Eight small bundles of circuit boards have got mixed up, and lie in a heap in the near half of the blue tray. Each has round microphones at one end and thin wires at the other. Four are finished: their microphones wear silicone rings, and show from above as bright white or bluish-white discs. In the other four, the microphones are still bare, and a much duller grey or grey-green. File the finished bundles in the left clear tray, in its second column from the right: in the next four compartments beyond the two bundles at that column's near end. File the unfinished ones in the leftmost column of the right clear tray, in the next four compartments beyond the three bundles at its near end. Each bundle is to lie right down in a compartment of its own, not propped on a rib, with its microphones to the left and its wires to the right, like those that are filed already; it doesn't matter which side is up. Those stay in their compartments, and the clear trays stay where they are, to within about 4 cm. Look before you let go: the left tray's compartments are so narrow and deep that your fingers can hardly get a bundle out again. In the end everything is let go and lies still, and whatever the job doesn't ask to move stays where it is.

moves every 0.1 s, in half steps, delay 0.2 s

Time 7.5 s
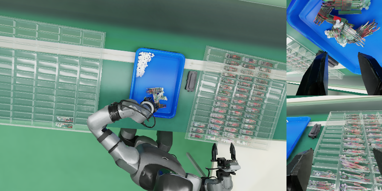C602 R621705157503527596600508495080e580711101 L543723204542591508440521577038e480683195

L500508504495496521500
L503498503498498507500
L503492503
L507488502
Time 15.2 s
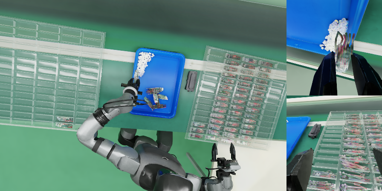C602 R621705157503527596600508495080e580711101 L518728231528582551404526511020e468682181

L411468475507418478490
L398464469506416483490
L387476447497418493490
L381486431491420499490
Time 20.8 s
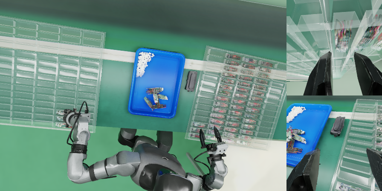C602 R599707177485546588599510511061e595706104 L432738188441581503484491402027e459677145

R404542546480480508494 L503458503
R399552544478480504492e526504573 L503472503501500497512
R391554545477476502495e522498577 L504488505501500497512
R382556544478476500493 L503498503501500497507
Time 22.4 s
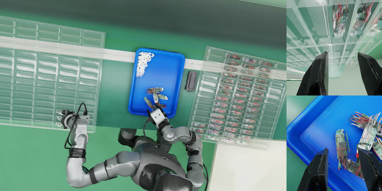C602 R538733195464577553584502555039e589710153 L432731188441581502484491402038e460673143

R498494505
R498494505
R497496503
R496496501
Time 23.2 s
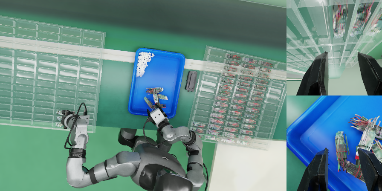C602 R538732196464576554583500556039e588709154 L432731188441581502484491402038e460673143

R498508501489500494500
R499514503479498485500
R498524501472498483500
R499530498473498485500
R499534498476500488500e498474529
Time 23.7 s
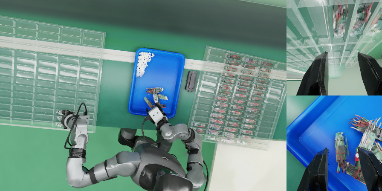C602 R537733197468582547582499557039e587707158 L432731188441581502484491402038e460673143

R501532502480500488500e497476525
R499530503484500493500
R499530503490502495500
R500526506
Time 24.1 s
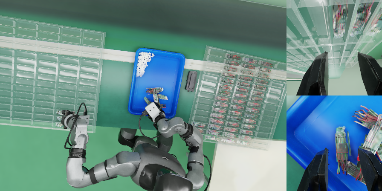C602 R537738197474589538581499558039e585703163 L432731188441581502484491402038e460673143

R501524508
R500522506
R500518506
R502512506
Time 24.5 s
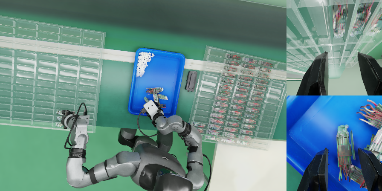C602 R536742198475590535581500558039e584703163 L432731188441581502484491402038e460673143

R501510504
R501506504
R501504504
R503502503
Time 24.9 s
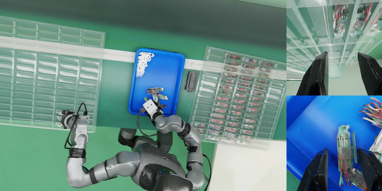C602 R536744198475590535581500558039e584704163 L432731188441581502484491402038e460673143

R503500503
R503500503
R503500503
R503500503
R503500503
R503500503
hold
R503502501500500500461
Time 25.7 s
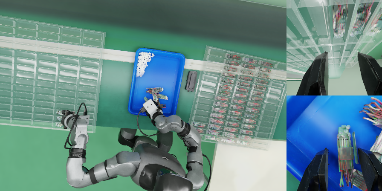C602 R536744198475590535582500558039e584704163 L432731188441581502484491402038e460673143

R500502500500500500461
R497500499498500501477
R497500499498500501481
R497500499498498501481
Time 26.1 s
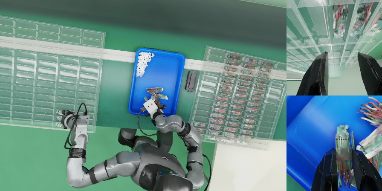C602 R536745198476590535582500557020e584704163 L432731188441581502484491402038e460673143

R497500499500498500481
R498486501506498504490
R498472501514500509490
R498448501524500517490
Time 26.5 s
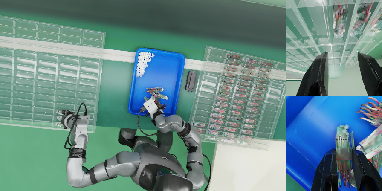C602 R536744198475590535582500557020e584704163 L432731188441581502484491402038e460673143

R497432503530500523490
R494434502528498521490
R493444503524498518490
R497466503515500511490
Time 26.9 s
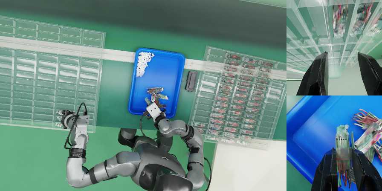C602 R536737198468583546582500557020e588705160 L432731188441581502484491402038e460673143

R499482503507500506490
R501494502
hold
hold
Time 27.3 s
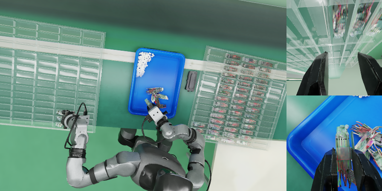C602 R536731199462576552581501558020e590706158 L432731188441581502484491402038e460673143

hold
hold
hold
hold
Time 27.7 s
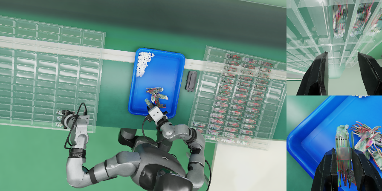C602 R536731199462576552581501558020e590705158 L432731188441581502484491402038e460673143

R516492496500492496490
R534484493502482493490
R559478481502468489490
R575474473502460489490
R579476471502460489490e585438469
R575480477503466490490e581434460
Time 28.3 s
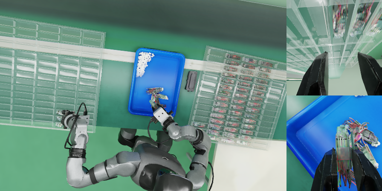C602 R543728197459578548574497568020e597701157 L432731188441581502484491402038e460673143

R570486477502468495490
R568490476503470497490
R584492474504470499490
R593494468504468499490
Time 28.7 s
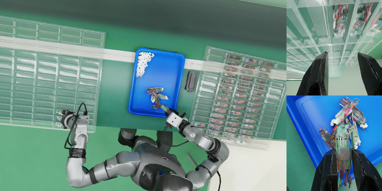C602 R558726192455580539558493581020e611689149 L432731188441581502484491402038e460673143

R602498464503466501490
R604502464503466501490
R611512461499470503490
R616518457498474505490
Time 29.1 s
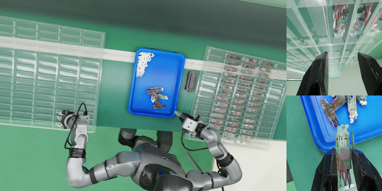C602 R576726185448580530544495590020e619678132 L432731188441581502484491402038e460673143

R611524459496478506490
R602530460495482504490
R575528471494490502490e496534501
R553526475494494502490e497530503
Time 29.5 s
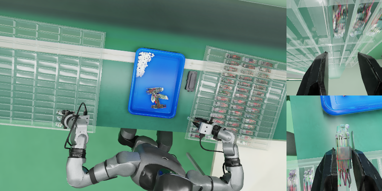C602 R593729177441578519529499596019e619676124 L432731188441581502484491402038e460673143

R532510490
R523500498
R513498499
R511498502
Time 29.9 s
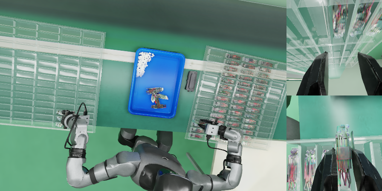C602 R600733173438577513523502597019e618681125 L432731188441581502484491402038e460673143

R510498503
R510498503
R507498502
R504500500
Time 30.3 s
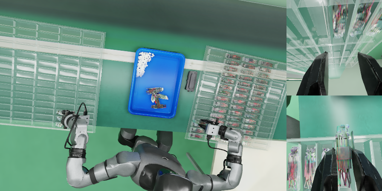C602 R601733173438577513523502597019e618681125 L432731188441581502484491402038e460673143

hold
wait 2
R509506501500498500490 L514496509504504488500
R517512500500496500490 L531492520507506478500
R520518501500494500490 L567486538511510457500
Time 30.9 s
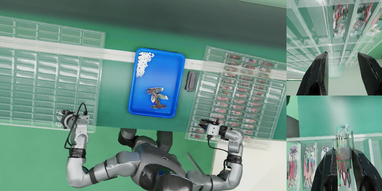C602 R602733173438578514524502597019e618681125 L432731188442581502484491402038e460673143

R517522500499492498490 L598480552515512438500
R513526499499494498490 L622476555511512423500
R509528496499494498490 L632474552508512415500
R505526496 L633476549500520412500
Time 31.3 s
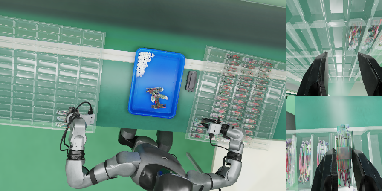C602 R605736174438577513522501597019e618684128 L444729194466594510478503403038e460673144

R501524497 L631476543497526409500
R499522498 L625480546499542415500
R497520499e499500515 L620486543502554422500
R497516499e501496514 L618494538510568443500
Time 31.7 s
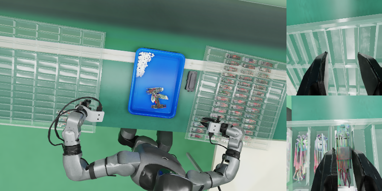C602 R606740173438578512521501598019e617687129 L467726203518598511470517406038e459675151

R497512497 L619498529516576459500e519496593
R498508494498500501514 L625506507520580475500e522490577
R497502499498498501506 L627512491521580488500
R496486500 L627518472521576498500
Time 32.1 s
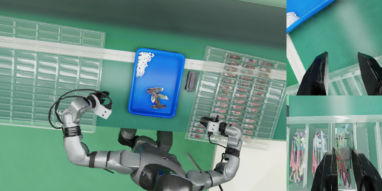C602 R606743173439578512520502598020e617687131 L489724212552586503442537428038e461676167

R497472499 L623520463519574505500
R496462500 L619524458523572510500
R494458502 L616528461528570513500
R494472502501500502513 L600532465532562516500
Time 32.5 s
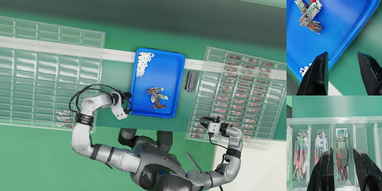C602 R606740173439578511520502598025e618685130 L514724210554584493419550470038e466677178

R494486502501500502513 L588524478537556518500
R495496504501500502507 L561516491534542515500
L543508496526530511500
Re502490506 L517504500516514507500
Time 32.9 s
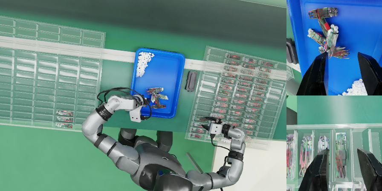C602 R606735173438578511520502598037e618682129 L534728205546588491413547513038e473689186

Re502490506 L509498501508506503500
R499502496 L501496504
R500504496 L503494503
L503492503
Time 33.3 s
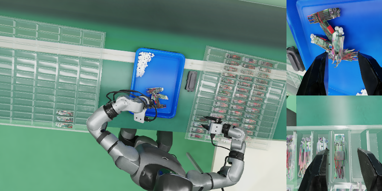C602 R606735174438578511520502598037e619681130 L537730204542591494412542524038e477692189

L503492503
L503494501
L503496501
hold
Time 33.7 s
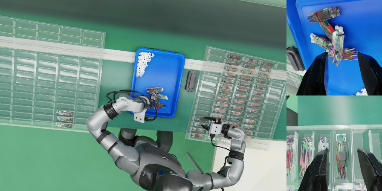C602 R606735173438578511520502598037e619681130 L537729205541591494412541525038e477692189

hold
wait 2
L506506500505506490500
L515512501507510480500
L519518504510512477500
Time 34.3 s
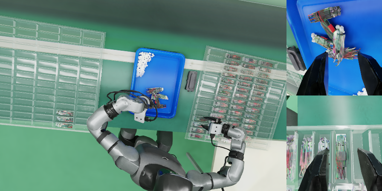C602 R606735173438578511519502598037e619681130 L538729205542590494413542525038e477692189

L521520505511510479500
L517524504511508483500
L517526504508506488500
L512528504506504493500
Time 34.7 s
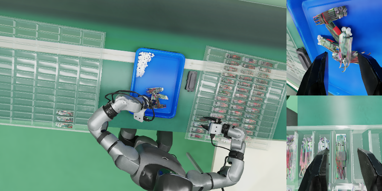C602 R606735173438578511519502598037e619681130 L541732204553585495421552532038e477696187

L510528503
L507526502
L506524500
L504520499
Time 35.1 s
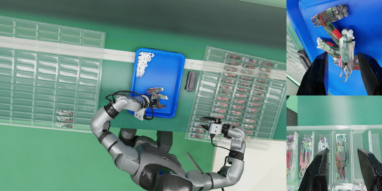C602 R606735173438578511519502598037e619681130 L543737205557582496424554536038e479700186

L503516497
L501510497
L502506495
L500504496
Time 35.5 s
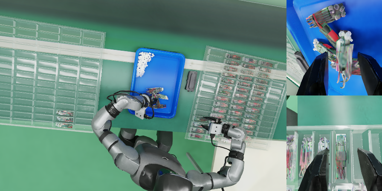C602 R606735173438578511519502598037e619681130 L544739205557582496424554536038e480702185

L502502495
L502502495
L502502495
hold
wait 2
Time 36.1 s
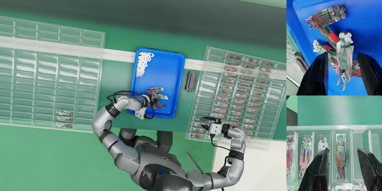C602 R606735173438578511519502598037e619681130 L544740204557582496424554536038e480702185

L500500500499500498462
L500500500499500498462
L500500500501500497477
L499500503502500499481
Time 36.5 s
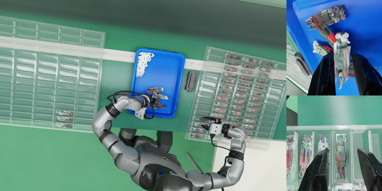C602 R606735173438578511519502598037e619681130 L544740204557582496424554536021e480702185

L501498502502500499481
L501498502500500500481
L496486501
L494472500
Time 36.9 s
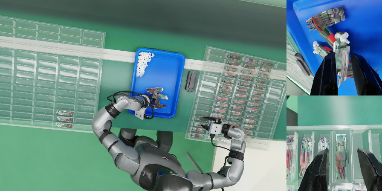C602 R606735173438578511519502598037e619681130 L544740204557582496424554536019e480702185

L491452499
L489438500
L491442499
L494452496
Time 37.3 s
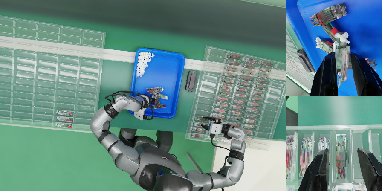C602 R606735173438578511519502598037e619681130 L542735205556583496424554536019e478699186

L499472496
L499486498
L500494500
L499496503
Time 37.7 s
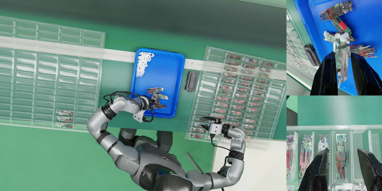C602 R606735173438578511519502598037e619681130 L541728204557582496424554536019e476695187

L499498503
hold
hold
hold
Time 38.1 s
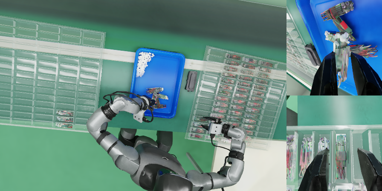C602 R606735173438578511519502598037e619681130 L541727204557582496424555536019e476695187

L484496515508500499490
L470494527516500496490
L442492555532494494490
L424488575541488490490
L414482598549464487490
L414478611551446482490
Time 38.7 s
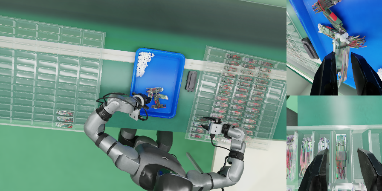C602 R606735173438578511519502598037e619681130 L533727211560579508425553540019e473696181

L421478610544420474490
L426478606535406469490
L427480589519398460490
L424482575510398453490
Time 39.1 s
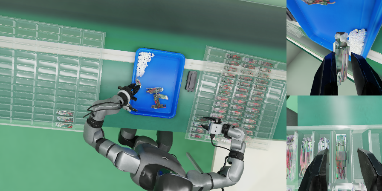C602 R606735173438578511519502598037e619681130 L521725226560566545421556524019e472704171

L418482554500402446490
L413478540499404442490
L404476524498408441490
L403476514499410438490
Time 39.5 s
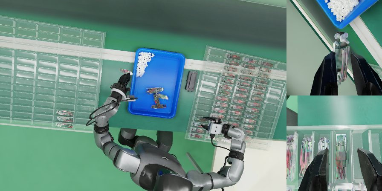C602 R606735173438578511520502598037e619681130 L508722239538548579442579481019e482716161

L396476502503412437490
L395478494506412438490
L391480480508414439490
L390480472511414440490e556506517
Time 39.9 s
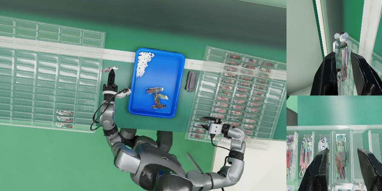C602 R606735173438578511520502598037e619681130 L490719242507539592496592462019e495722157

L389482457512414444490
L390482450516414447490
L392484437517414450490
L389486430518414452490
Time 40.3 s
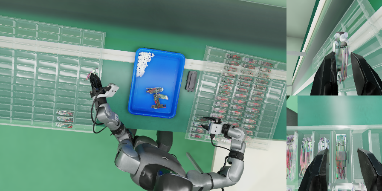C602 R606735173438578511520502598037e619681130 L470716237471537588549585481019e505723162

L391492420519414456490
L394494415521414460490
L398504409522414462490
L401508406522414463490
